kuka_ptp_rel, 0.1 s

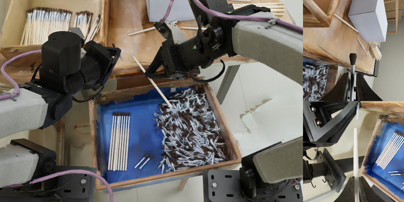R joints 24 81 48 -34 -46 10, 217 -1 340, -4 76 -65, 38 -59 -72, 4. L joints -21 64 13 24 10 -72, 286 87 312, 75 -48 -45, 25 -42 87, 8. Camera -130 -11 906, 44 1 -90, 3 -100 0

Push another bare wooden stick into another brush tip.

R: PTP_REL {A1 0.27, A2 0.56, A3 0.52, A4 0.17, A5 0.12, A6 0.25}
R: GRIP(0.0)
L: PTP_REL {A1 0.02, A2 0.07, A3 -0.02, A4 0.69, A5 -0.15, A6 -0.68}
L: GRIP(0.0)
